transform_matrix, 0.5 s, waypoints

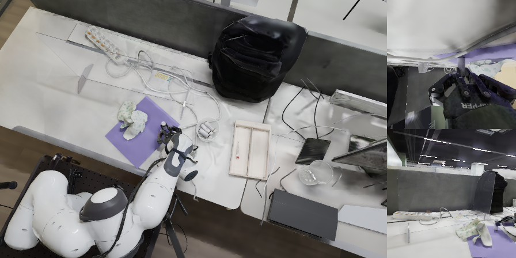R 494 -219 51, 61 64 -46, -71 70 3, 23. Camera 172 -488 1243, 29 10 -95, 32 -95 0
matrix: -0.344 -0.711 0.614 0.494 -0.304 0.703 0.643 -0.219 -0.889 0.034 -0.458 0.051; gripper: 0.023

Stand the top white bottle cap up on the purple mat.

matrix: -0.318 -0.709 0.629 0.495 -0.317 0.705 0.635 -0.218 -0.894 0.002 -0.449 0.043; gripper: 0.000
